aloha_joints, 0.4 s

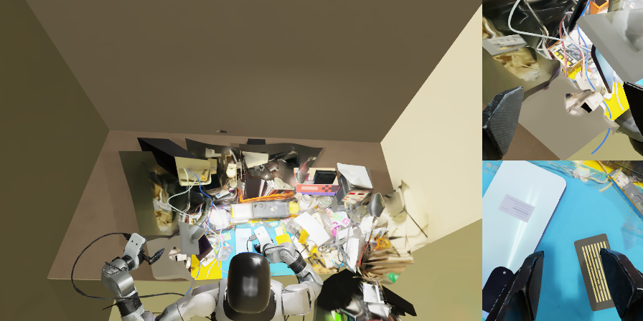R joints -28 -27 31 -23 79 69 -50, 255 -41 32, 49 28 -83, 51 -86 1, 47. L joints 56 69 89 -2 -47 43 -83, 157 355 258, 70 -40 -59, -45 -89 6, 82. Camera -93 21 1229, 55 3 -84, 6 -100 0
[0.985, 1.212, 1.555, -0.042, -0.812, 0.756, -1.443, 1.00, -0.494, -0.469, 0.535, -0.395, 1.380, 1.210, -0.880, 0.57]

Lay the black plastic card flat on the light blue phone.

[0.985, 1.212, 1.555, -0.042, -0.812, 0.756, -1.443, 1.00, -0.517, -0.813, 0.618, -0.426, 1.063, 1.077, -0.188, 0.56]
